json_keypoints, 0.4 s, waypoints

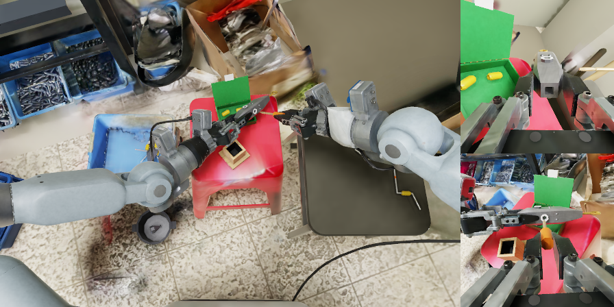R 480 -102 564, 43 63 -64, 66 -71 -26, 13. L 511 -24 504, 67 -69 -28, -40 -65 64, 29. Camera 154 3 1285, 31 1 -95, 0 -100 -1
{"right": {"points": [429.2, -178.3, 641.1, 469.6, -90.6, 568.0, 491.2, -113.7, 559.6]}, "left": {"points": [430.6, 59.0, 537.7, 500.6, -39.8, 519.6, 520.4, -7.9, 488.2]}}

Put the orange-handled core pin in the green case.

{"right": {"points": [428.5, -178.0, 642.6, 471.9, -94.5, 567.3, 485.1, -108.5, 562.1]}, "left": {"points": [429.4, 58.6, 539.0, 504.1, -31.5, 510.7, 513.9, -17.7, 500.0]}}
